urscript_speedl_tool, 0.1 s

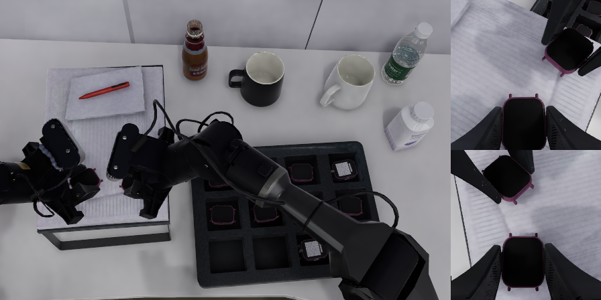R -106 750 281, -56 82 9, 17 0 99, 38. L -188 753 279, 46 82 33, 59 0 -81, 38. Camera 933, 5 91 41, 100 -6 0

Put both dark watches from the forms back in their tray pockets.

speedl(in_tool([-0.104, -0.030, -0.067, 0.08, -0.09, -0.12]), a=5) # right
rq_move(186) # right
speedl(in_tool([0.050, 0.041, -0.010, -0.09, -0.12, 0.16]), a=5) # left
rq_move(185) # left
